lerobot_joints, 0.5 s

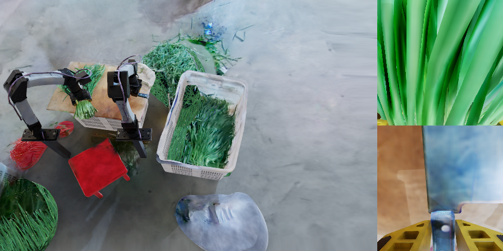R joints 0 96 58 -52 0 -73, 277 -278 46, 0 0 -100, 96 -28 0, 21. L joints -49 104 69 -58 1 -73, 201 45 55, -4 2 -100, 40 -91 -4, 58. Camera -618 -603 1333, 46 0 -89, -1 -100 0
{"right_j1.pos": 0.3, "right_j2.pos": 96.2, "right_j3.pos": 57.9, "right_j4.pos": -51.8, "right_j5.pos": -0.1, "right_j6.pos": -73.3, "right_grip.pos": 22, "left_j1.pos": -48.7, "left_j2.pos": 103.7, "left_j3.pos": 69.4, "left_j4.pos": -57.9, "left_j5.pos": 1.0, "left_j6.pos": -72.6, "left_grip.pos": 62}

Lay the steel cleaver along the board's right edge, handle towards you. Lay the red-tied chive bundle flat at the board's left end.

{"right_j1.pos": 0.2, "right_j2.pos": 96.1, "right_j3.pos": 57.9, "right_j4.pos": -52.3, "right_j5.pos": -0.1, "right_j6.pos": -73.7, "right_grip.pos": 0, "left_j1.pos": -48.7, "left_j2.pos": 102.4, "left_j3.pos": 69.5, "left_j4.pos": -57.9, "left_j5.pos": 0.4, "left_j6.pos": -72.1, "left_grip.pos": 19}
